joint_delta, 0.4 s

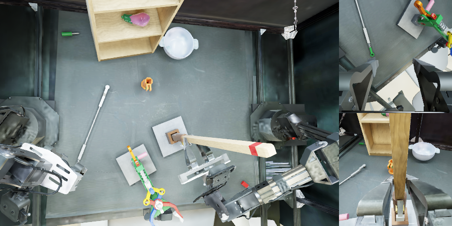R joints 32 20 4 -71 95 118, -39 -29 216, 90 34 -26, 35 -94 0, 16. L joints -33 -48 42 2 71 86, -97 288 225, -19 -37 -91, -45 -79 41, 55. Camera -4 200 850, 6 -26 -96, -1 -97 26

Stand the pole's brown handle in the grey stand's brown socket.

R500522521502485537484 L500500500500500500501
